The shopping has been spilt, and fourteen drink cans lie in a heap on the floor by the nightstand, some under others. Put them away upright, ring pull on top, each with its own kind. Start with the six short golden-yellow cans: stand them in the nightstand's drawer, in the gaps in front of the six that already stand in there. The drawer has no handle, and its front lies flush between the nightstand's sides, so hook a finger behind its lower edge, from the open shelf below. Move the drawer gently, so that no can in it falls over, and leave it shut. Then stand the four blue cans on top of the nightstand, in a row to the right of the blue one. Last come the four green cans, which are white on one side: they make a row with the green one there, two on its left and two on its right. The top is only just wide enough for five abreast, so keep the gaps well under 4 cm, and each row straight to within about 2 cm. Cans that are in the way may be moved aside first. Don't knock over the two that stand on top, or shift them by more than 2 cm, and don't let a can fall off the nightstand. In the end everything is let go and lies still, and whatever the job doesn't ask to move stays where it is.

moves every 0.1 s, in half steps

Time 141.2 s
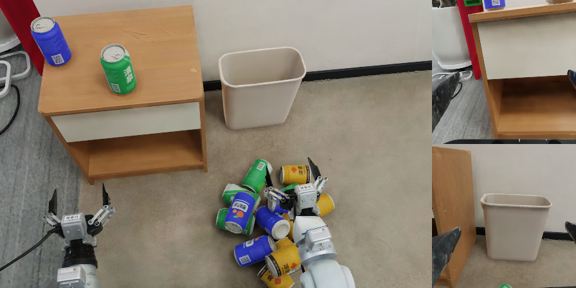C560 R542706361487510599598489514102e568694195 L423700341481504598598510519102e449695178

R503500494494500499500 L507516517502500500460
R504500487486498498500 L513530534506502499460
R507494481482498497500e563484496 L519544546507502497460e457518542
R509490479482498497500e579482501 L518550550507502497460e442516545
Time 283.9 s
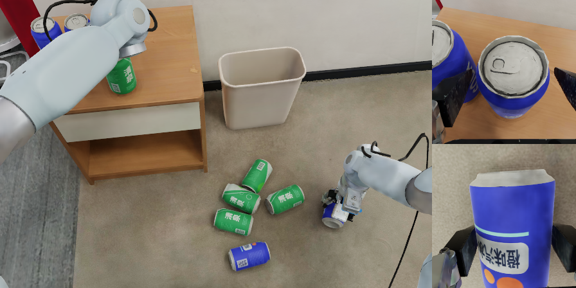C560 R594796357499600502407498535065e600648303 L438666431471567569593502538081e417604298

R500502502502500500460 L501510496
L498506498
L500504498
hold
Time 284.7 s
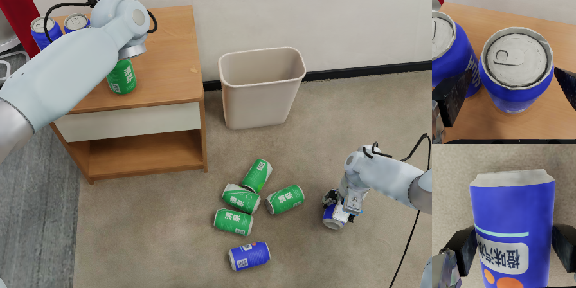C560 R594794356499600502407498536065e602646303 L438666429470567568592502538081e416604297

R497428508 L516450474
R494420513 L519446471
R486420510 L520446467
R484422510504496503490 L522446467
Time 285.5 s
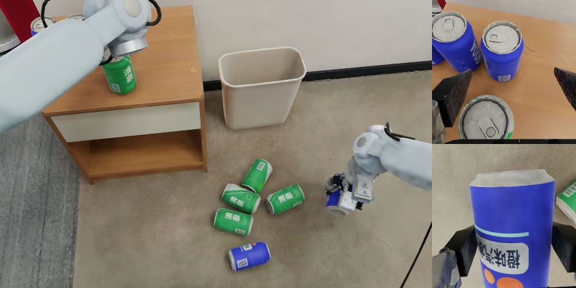C560 R588767358497600509404495527065e616626297 L448652414477570568594498534081e407596291

R435444512515480507490 L546498455496510487500
R433450513517478507490 L546500457496510489500e474514488
R429452515519476507490 L550502455496510489500e475518490
R427452514519476507490 L550506455494510487500
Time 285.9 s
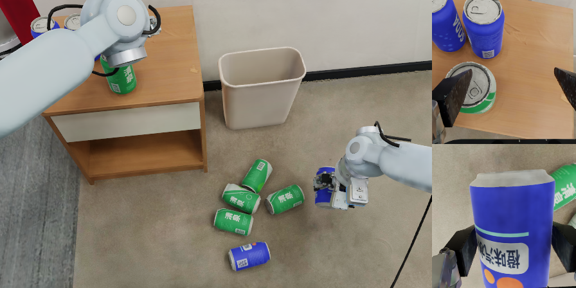C560 R576759359492598519401490511065e620622293 L456652406487574566596491528081e402597288

R427452512519476507490 L548508455494510485500
R429452513519476507490 L546510457496510487500
R429452515519476507490 L548514457496510487500
R429452515519476507490 L550518457494512485500e479534492
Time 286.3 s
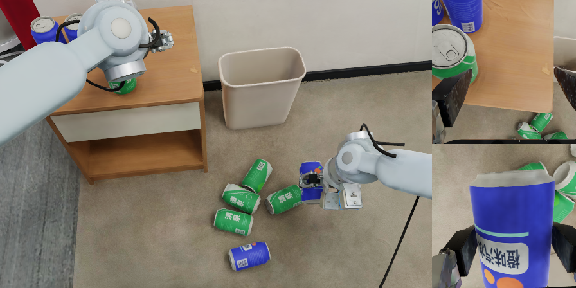C560 R564751361484595529401486492065e622619291 L465654397499577564596483522081e398599285

R429450515519476507490 L545522459494512485514e477542492
R429450515519478507490 L541528458494510487514
R428448517519478507490e508502491 L543530458494510487511
R426448516519476507490e508504491 L543530460494510485500
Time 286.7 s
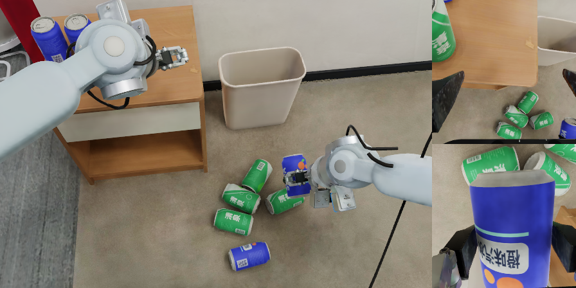C560 R551743363476590537405485474065e623618289 L473659389511579561596475516095e394606284

R427452512519476507490 L538536464494510485500e481542491
R427454510519476507490 L538538464494510487500e483548491
R431452511517478507490 L538542464494510487500
R430448517519478507490 L536542467496512487500
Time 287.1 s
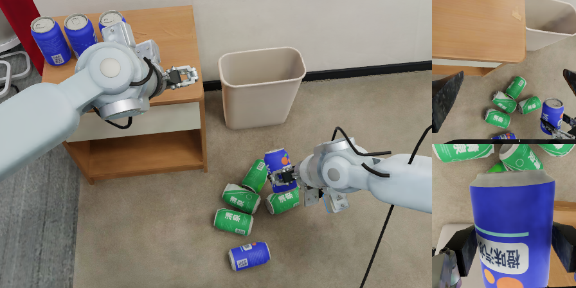C560 R539736363466584542411485457065e623618289 L480667382522579556594467510096e391613282

R426446516521476508490 L531544469496510487500
R427446514519476507490 L532546467494510487500
R427446514519476507490 L534544467494510487500
R428446517521476506490e495504505 L532544467494510487500
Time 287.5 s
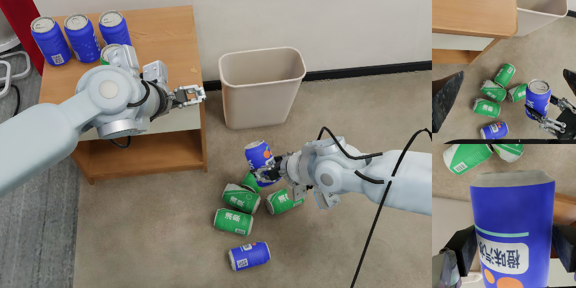C560 R526727365456577545420489441065e622617291 L486675376533579552591458505096e388619279

R429446515519476505490e495506505 L532546467494510487500
R427450510517476507490 L530546466494510489500
R434454509517478507490 L528544468494508489500
R443458511515482507490 L525536474495506491500e495498495
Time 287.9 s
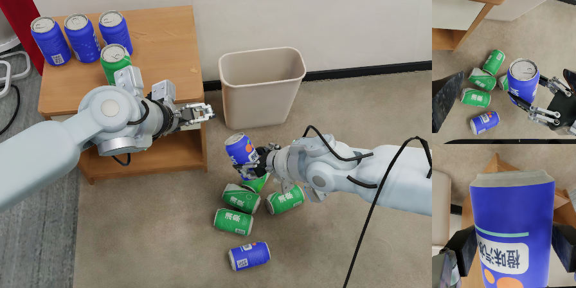C560 R514720366446571545430493428065e620618292 L492683370543577546587451501096e387623278

R454462511513486506490 L520530479497506493500e496488497
R470470511510492504490 L510514489
R476474512508494503490 L507512493499502496500
R474472512510492504490 L510510491
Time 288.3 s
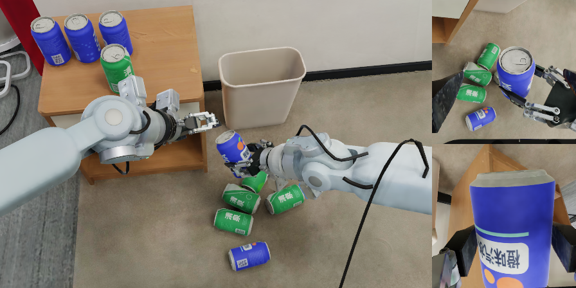C560 R509717366442568545435496424065e619618294 L495687367547577544586448499096e386622277

R474472512510492504490 L510514489499502496500e498490500
R478474513508494503490 L510512491e500486500
R480476511508494503490 L505508495498502498500
R480474513508494503490 L507506495
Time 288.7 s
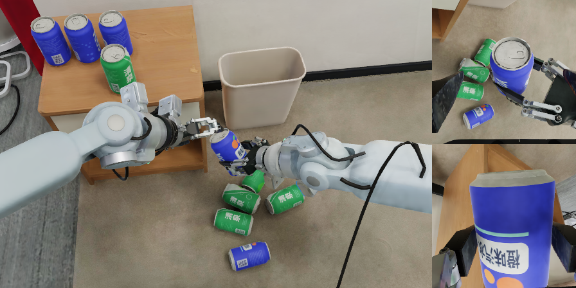C560 R505715367439566545439497421065e618618295 L496689365549576543584447499096e386622277

R482476513506496503490 L507508495499502496500
R480476513508496503490 L507510493
R486478512506496503490 L503508496e500488502
R490482509 Le502484502
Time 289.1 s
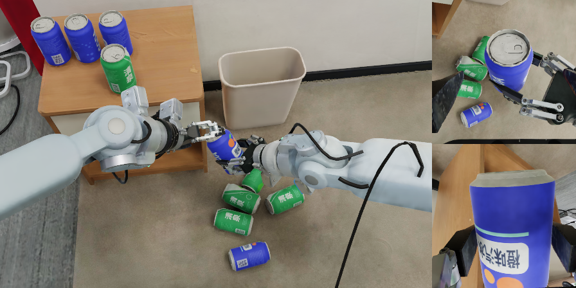C560 R503714367438565544441498419065e618617295 L497690364550576542584445499096e386621277

R494484511
R494486511 L504498501
R494486509 L504498501
R494486509 L504498501
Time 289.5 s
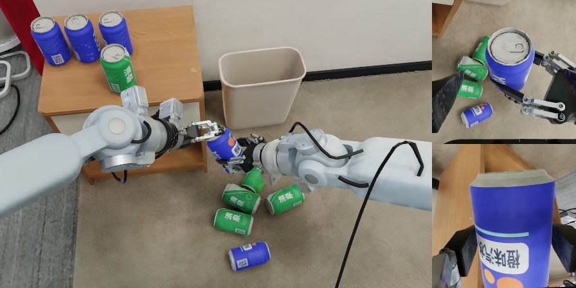C560 R503713367438564544441498419065e618617295 L497690364550576542584445498096e386620277

R497488508
R497492506
R498496502
hold
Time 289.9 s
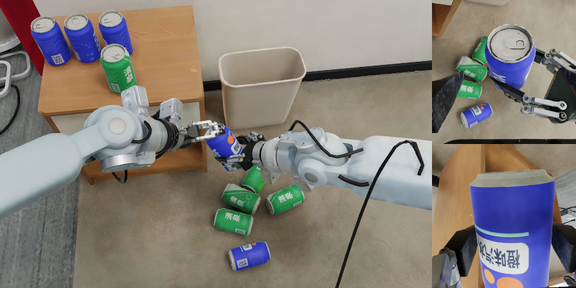C560 R503712368437564545441499419065e618617295 L497690364550575542584445498096e387621278

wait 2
L513518510
L527536521502502502500
L531548523
L525548522
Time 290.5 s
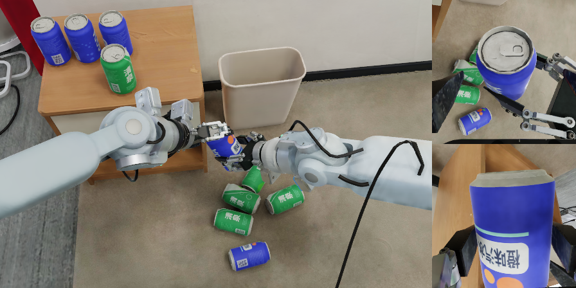C560 R503712368437564545441499419065e618617295 L503696368550575542584446497096e391623282

L517540521500498502488e528496525
L514534516500498502488e527490523
L506520511500500502460
L501512508500500500460
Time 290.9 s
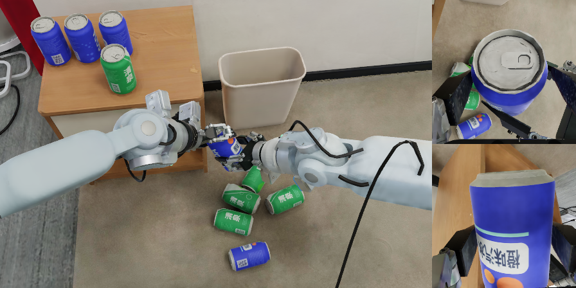C560 R503712368437564545441499419065e618617295 L505701371550576542584446498071e396622286

L499506504500500500460
L502502498500500500460
R496500497 L502502498500500500460
R496500497 L502502498500500500460
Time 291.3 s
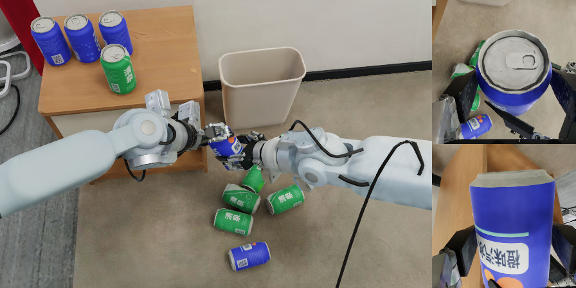C560 R503712369438564545441499419065e618617295 L505702371550576543584446498066e396622286

R499498496500500500538
R501496494500500500538
R519488483500500500534 L491484507e500478500
R549488476500502498515 L481462519e494468497
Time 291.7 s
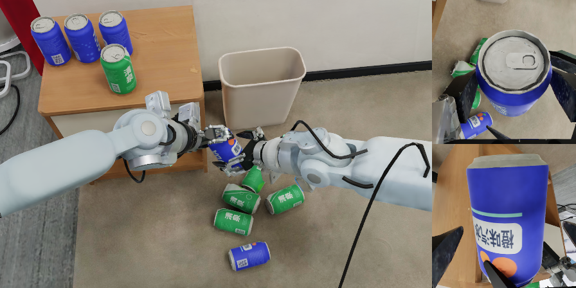C560 R504708367436562545442499419100e620616293 L505701371550576542584446498066e396621286

R561490463496508497495 L478442525503498505490
R560494455492510499493 L480436523505494507490
R541516458488522500494 L491428519507494507490
R528538468484534501500 L495428515507492507490
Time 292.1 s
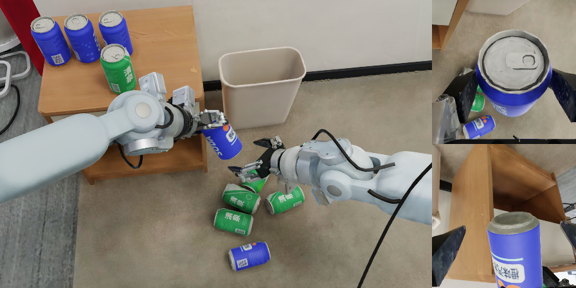C560 R513707360441564549432495427095e627616284 L501691374544578545587451500066e396615286

R512552463480534501500 L496428513507492509490e502486502
R511554467480534501500 L500428510505494509490e504494503
R511552471482534501500e490530514 L502428511505494507490
R511554469480534501500e488534514 L500430510505494507490
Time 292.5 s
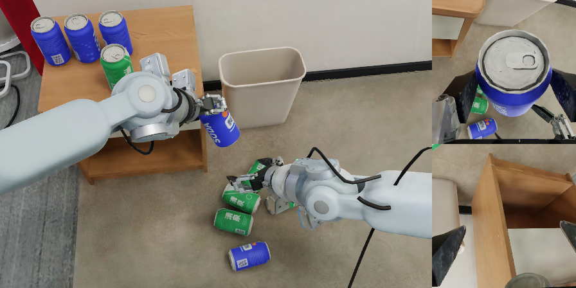C560 R514715355453569554417484447094e624620287 L500679376535580549590457504066e397612287

R511554467479534503500 L497426516507492507490
R511552469479534503500 L495426519509492510490e513492508
R513554470480536501500 L492430521508492511490e516500511
R511552469482534501500 L492434523507492509490
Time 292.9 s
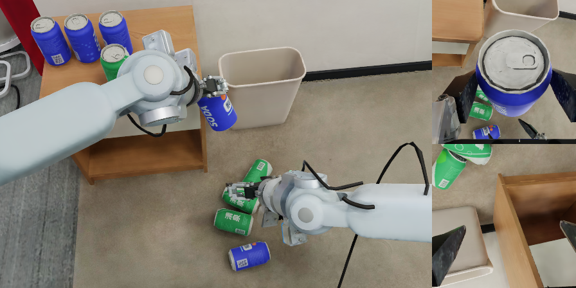C560 R515723351464575555407476472094e621625291 L498667379526580554593465507066e400609289

R511552467480534501500 L483442530506490511490
R515554468480534501500 L475440539508488511490
R515550472480534501500 L471450544508488511490e522502514
R519554473480536501500 L468458547506488511490e522510516
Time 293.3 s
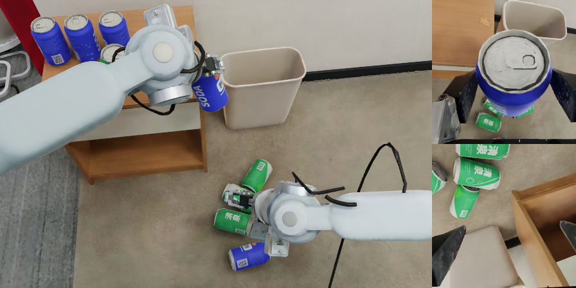C560 R516732346475581552404471499094e616631296 L493658386515579559595473513066e404605291

R516552474482536501500 L468472549504490511490
R517554470480536499500 L465476551506490511490
R517552470480534499500 L457484554506490511490
R514550474480534501500e484548499 L457490554506490511490
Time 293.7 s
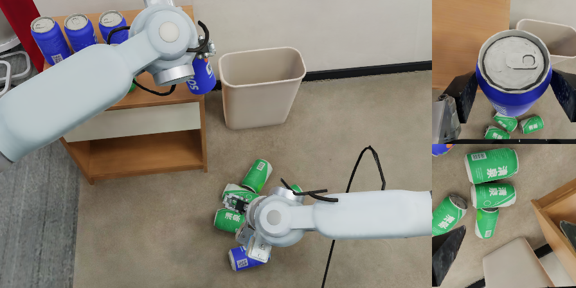C560 R517740341485587547408470526094e611637299 L487655396505578562596480518066e409605294

R517552472480536501500e487554494 L457496554506490511490
R515554470480536501500 L459498552504490511490e520506511
R515554468480536501500 L457500552504492511490e520506511
R517552470480536501500 L457502552505490509490
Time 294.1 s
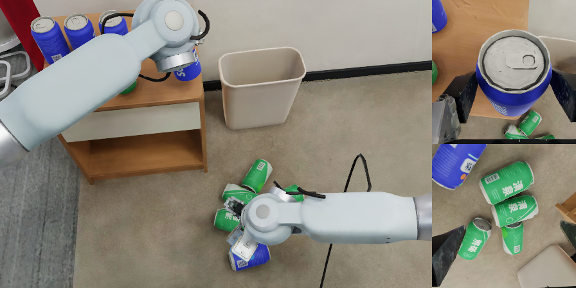C560 R518748336493592538419473552094e608646298 L480656406495576565596486523066e413606296

R517552470480536501500e491552482 L457502552505490509490
R517552470480536501500e492556476 L459502552504492511490
R516552466477536502500 L457502552504492511490
R515552468477536502500 L455502551505490509490
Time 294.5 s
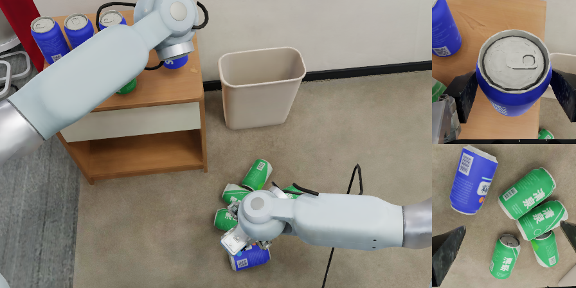C560 R519756332499596526436479574094e606655295 L472657416487573567596492528066e418606298

R517550470480536501500 L455502551505490509490
R515552468480534501500e492590438 L455502551504490511490
R513538472484522501500 L470500532503494507490
R512534474486520502500 L473500528503494507490
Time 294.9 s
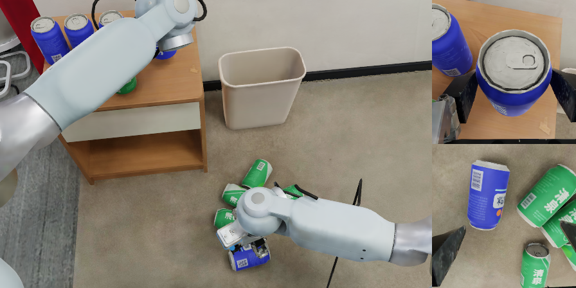C560 R520762328501599517452486587094e604667287 L466658423479571567595497532066e423606300

R512532476486522500500 L470498532503496507490
R511538469484522499500 L470500534503494507490
R510528475488514500500 L476498520503496505490
R511522482492510501500 L483498515501496504490
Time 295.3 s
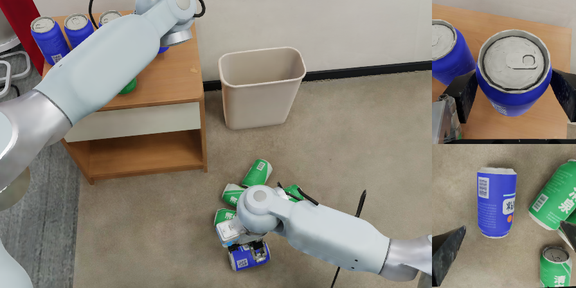C560 R521766326501599510463491593094e601676280 L463659428475569568594499535066e427607301

R511522482492512499500 L483496515
R510524477490512498500 L481496517502496502490
R508522477490510500500 L481496517504496503490
R511520484492508499500 L483498515
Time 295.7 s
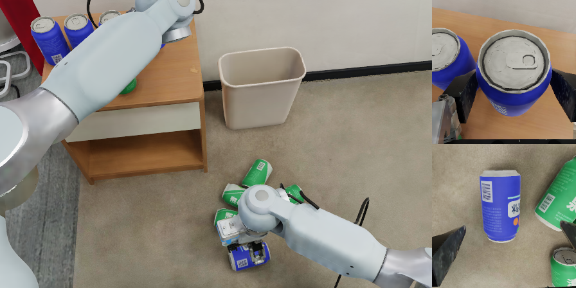C560 R521769325501600507470494595094e599681275 L461659431473568568593500536066e430607302

R511520482492508499500 L486496514501498504490
R509520479492508499500 L484496514
R511518482492506499500 L488496510
R507514483494502499500 L491496505
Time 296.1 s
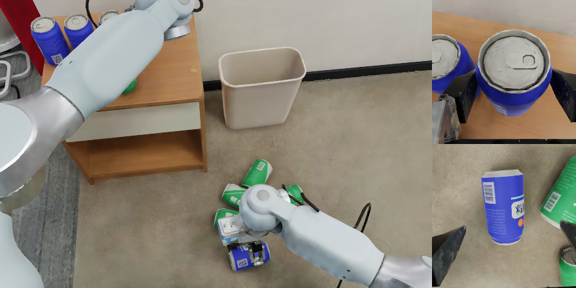C560 R522770324501600505475496597094e598684272 L459660433472568568593502537066e431608303

R508510487 L493494503
R506508487 L496494501
R506508487 L496494501
R506508487 L494494501
R506508489 L494494501
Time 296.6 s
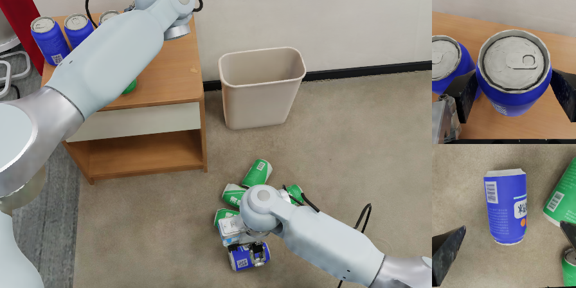C560 R522771323501600504475497597094e598684272 L459659433472568568593502537066e432608303

R503506492 L496496501
R503504494 L496496501
hold
hold
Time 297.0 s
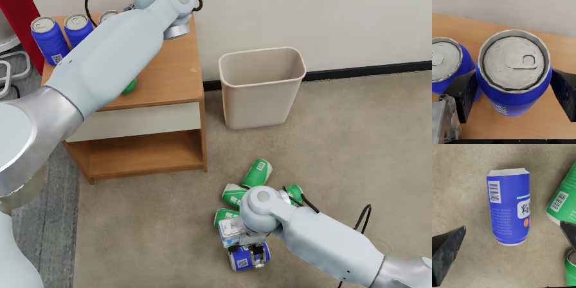C560 R522771322501600503475497597094e597684272 L459659433472568568593502537066e431608303

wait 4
R500524500500500500494 L500508500
R500548500500500500493 L500516500
R498562498498500500495 L502524500
R498562498 L504528499
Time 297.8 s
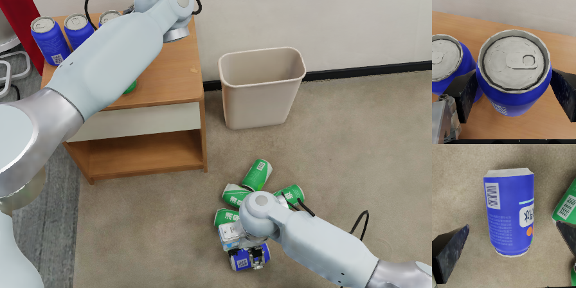C560 R522780323501600503474498597088e595686270 L458661433471567568593502537066e431609303

R500558500 L504526499
R500552498e475524480 L504524499
R500540498e477522478 L502520498
R498532500 L502516498
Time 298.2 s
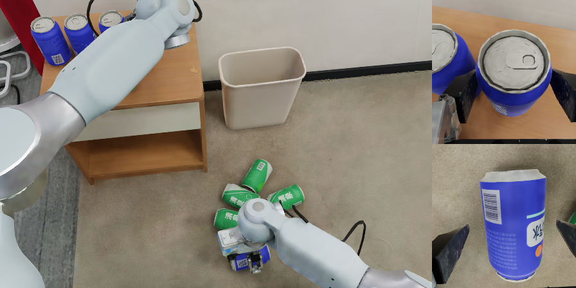C560 R522790322501600502474498597088e591690267 L458665433471567568593502537066e431610303

R501526504 L504514499
R499520504 L504512501
R499516504 L504510501
R497514504e484512485 L504510501
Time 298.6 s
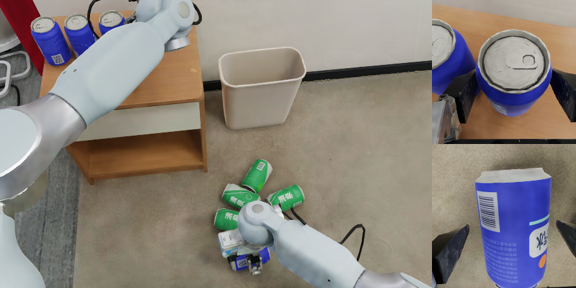C560 R523794322502600502474498597088e589691266 L458666433471567568593502537066e431611303

R499516504e485514483 L504510499
R498514500 L506510499
R501510504502500500460 L506506499502500500517
R499506506502500500460 L504504501502500500517
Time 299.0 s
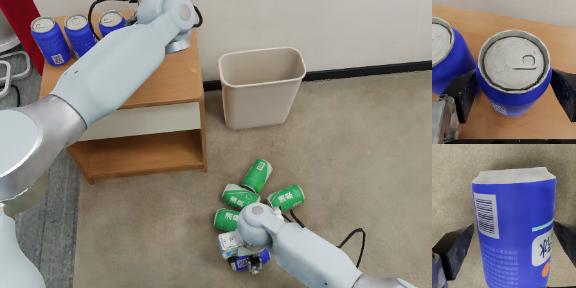C560 R523796322501600502474498597072e587693264 L458667433471567569593502537072e431611303

R497504504500500500460 L506506499500500500515
R498502502500500500460e491506492 L505508497498500500505
R498502502500500500460e491506492 L505508497
R498502502500502500460 L505506497
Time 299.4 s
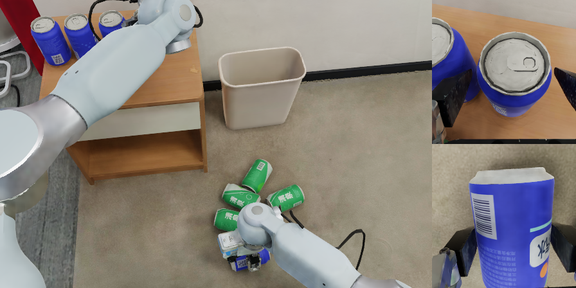C560 R522796322502600502474498596065e587694263 L458667433471567568593502538081e431611303

L504504499
L504504499
hold
hold
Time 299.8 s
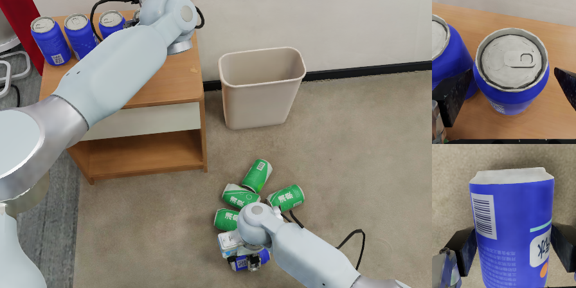C560 R522796322502600502474498597065e587694263 L459667433471567568593502537081e431612303

hold
R500476500 L502484490
R500450500 L505468481
R495428505 L512450476
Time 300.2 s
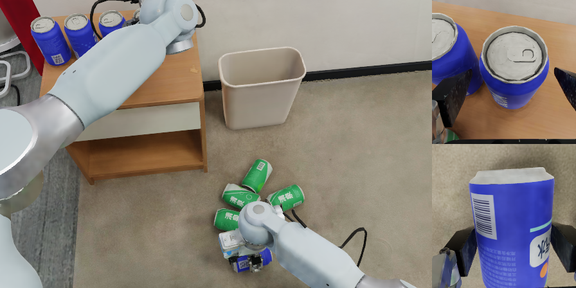C560 R524791320503600501475500597065e589692264 L459664430470567568593503538081e429610302

R490418513 L514446474
R491416519506498501490 L517448470
R491416519508496501490 L517448470
R488418522512490502490e516486511 L524456465500506498514
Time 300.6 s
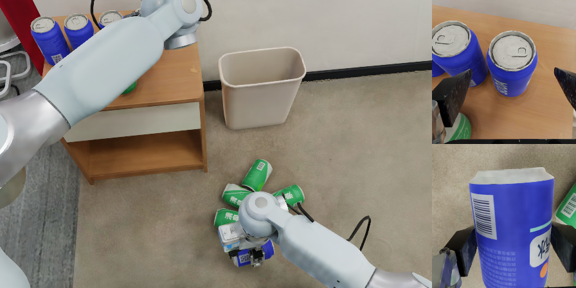C560 R523777322503600503473498596065e593689266 L462655424471568568593503537083e425605301

R486418526514488500490e514486512 L527466460498510498514
R485420532518484499490 L529486456496516497510
R483420540525480498490 L536498455494522497500
R481424541527474496490 L538510456492524497500
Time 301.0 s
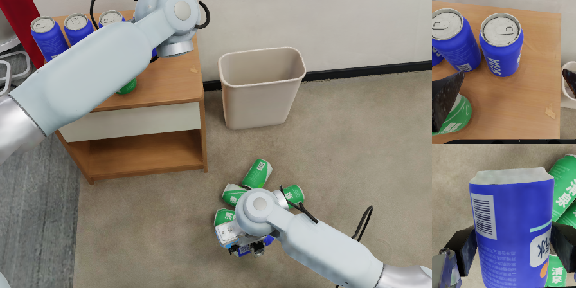C560 R521763327504599516461487591065e597686269 L468654415480571568596502526095e418603298

R477426543529472497490 L538512456494522497500
R476428545531472497490 L538514456494522497500
R478430545531470495490 L538516456492524497500e468484483
R478430545531470495490 L536516455492524497500e473482481
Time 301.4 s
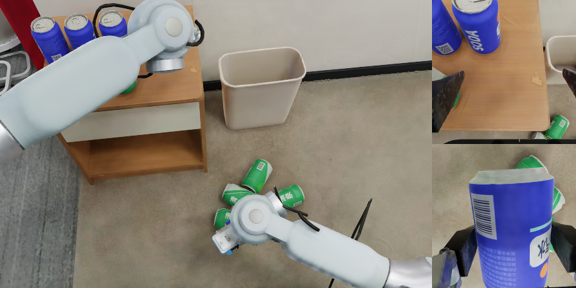C560 R518751335503593536443472577065e599682272 L475658406492574566599501511095e411602295

R476430547531472497490 L529512456494522499500
R478430545531472497490e513488504 L532516455494522499500
R478430545533470495490e514488500 L534516455492522497500
R479430543531470495490 L533516457492522497500e480480485
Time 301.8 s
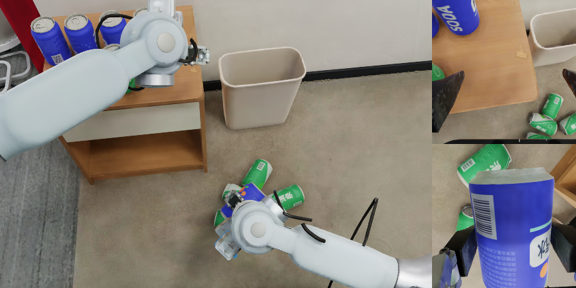C560 R515739343497584554428461557065e603679274 L482661397503578563600500495095e407601292

R479432539529472497490 L533514457494522497500e483474483
R478426545533472497490 L529514456494522499500
R478426545533472495490 L530516454492522499500
R479428543531472495490 L531516457494522499500
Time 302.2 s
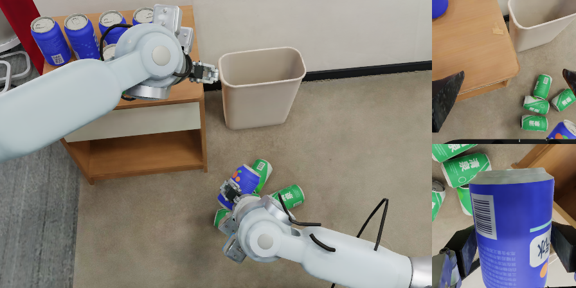C560 R511727351488572569417455533065e607675274 L488665388514581557598498480095e404598289

R479426543531470497490 L531516457494524497500e492472487
R481426543531470495490 L532518455492524497500e494462485
R483426544531472495490 L523516457494520499500
R481426543533472497490 L527516458494520499500
